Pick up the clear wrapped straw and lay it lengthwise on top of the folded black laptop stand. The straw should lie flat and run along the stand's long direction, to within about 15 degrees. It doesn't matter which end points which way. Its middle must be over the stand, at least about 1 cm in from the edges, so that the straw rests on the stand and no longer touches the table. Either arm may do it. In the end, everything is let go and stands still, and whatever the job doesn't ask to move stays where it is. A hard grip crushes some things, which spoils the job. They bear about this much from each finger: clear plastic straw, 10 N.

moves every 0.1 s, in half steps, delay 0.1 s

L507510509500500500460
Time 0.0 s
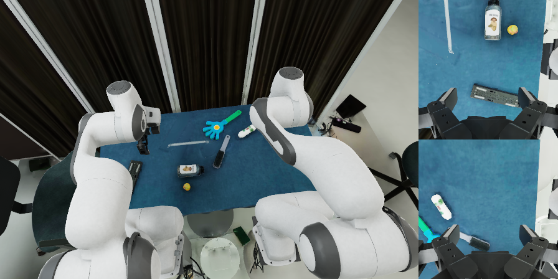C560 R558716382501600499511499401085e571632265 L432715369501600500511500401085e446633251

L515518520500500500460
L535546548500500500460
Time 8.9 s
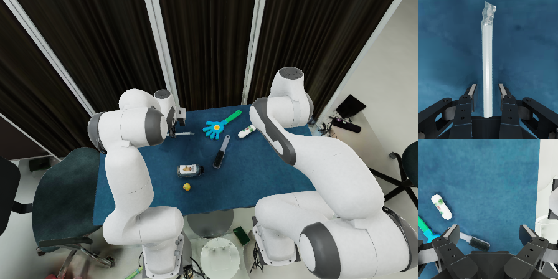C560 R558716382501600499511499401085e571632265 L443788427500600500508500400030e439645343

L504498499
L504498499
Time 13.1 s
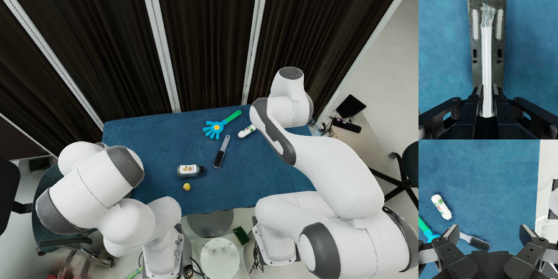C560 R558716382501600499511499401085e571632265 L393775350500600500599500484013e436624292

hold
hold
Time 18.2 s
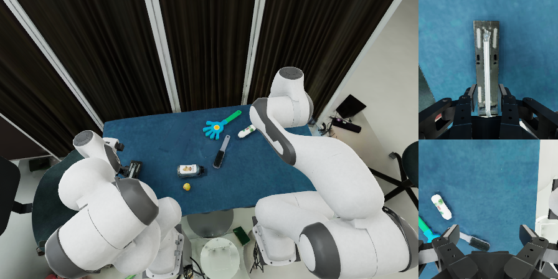C560 R558716382501600499511499401085e571632265 L393756353503600503599498484030e446625273

L498492475495496507500
L499492480495496505500
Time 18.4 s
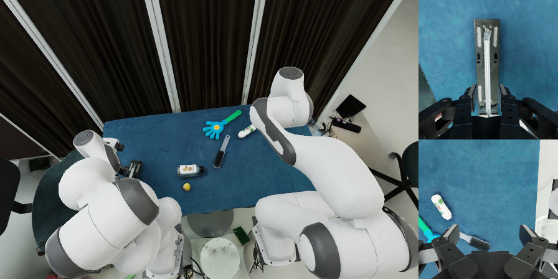C560 R558716382501600499511499401085e571632265 L393756353502600502599498484030e446625273

L502492484
L503494490
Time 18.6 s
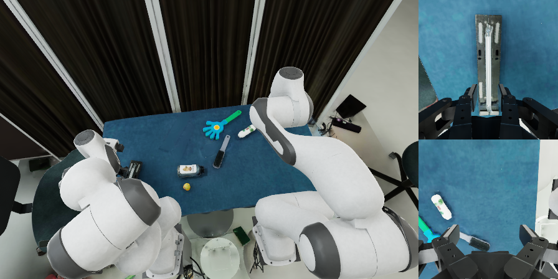C560 R558716382501600499511499401085e571632265 L392756351501600500599499485030e447626272

L505496495
hold
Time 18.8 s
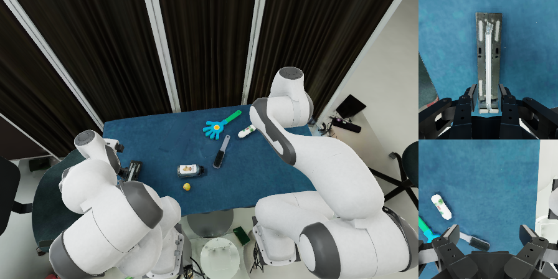C560 R558716382501600499511499401085e571632265 L393755350500600499599500486030e449626271

hold
hold
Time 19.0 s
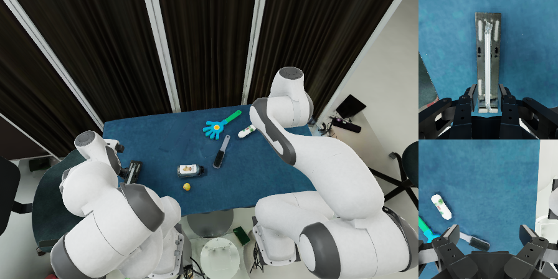C560 R558716382501600499511499401085e571632265 L393755350500600500599500486030e449626270

L497502504
L497502504
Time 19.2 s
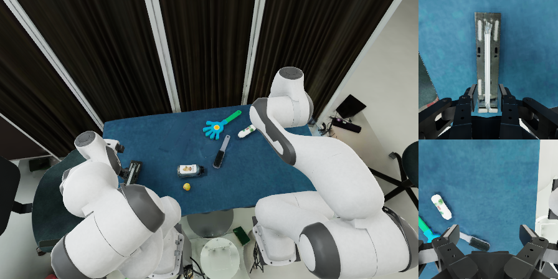C560 R558716382501600499511499401085e571632265 L393755350500600500599500486030e449626270

L497502504
L497502504
L497502504
L497502504
L497502504
L497502504
L497502504
L497502504
L497502504
L497502504
L497502504
L500504502
L500504502
hold
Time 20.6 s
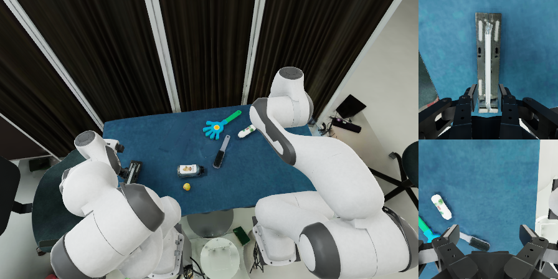C560 R558716382501600499511499401085e571632265 L393755350500600500599500486030e449626270

hold
hold
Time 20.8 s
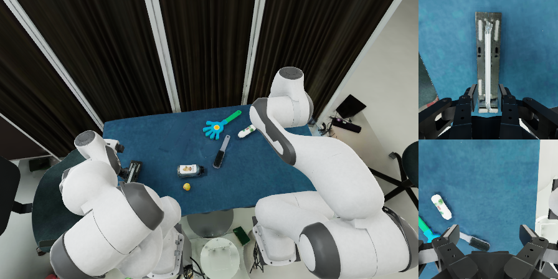C560 R558716382501600499511499401085e571632265 L393755350500600499599500486030e449626270

done
